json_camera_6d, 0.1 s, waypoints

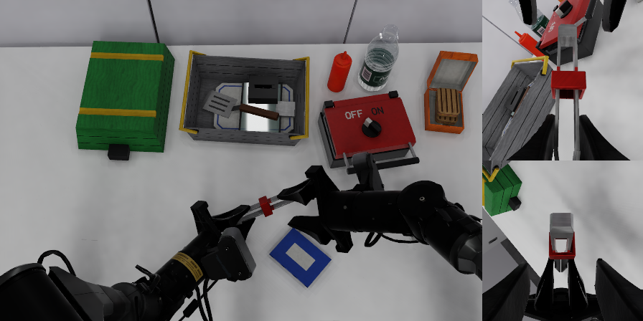R 82 74 815, -71 2 71, 39 85 36, 47. L 6 91 853, 61 -53 59, 38 85 36, 16. Camera 924, 0 -43 -90
{"right": {"position": [0.082, 0.074, 0.815], "rotation": [0.591, -0.532, 0.606, 0.388, 0.847, 0.365], "gripper": 0.047}, "left": {"position": [0.006, 0.091, 0.853], "rotation": [0.694, -0.004, -0.720, 0.382, 0.850, 0.363], "gripper": 0.016}}

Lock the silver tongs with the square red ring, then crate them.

{"right": {"position": [0.091, 0.067, 0.813], "rotation": [0.589, -0.581, 0.561, 0.438, 0.814, 0.382], "gripper": 0.038}, "left": {"position": [0.006, 0.091, 0.853], "rotation": [0.696, 0.000, -0.718, 0.382, 0.847, 0.370], "gripper": 0.000}}
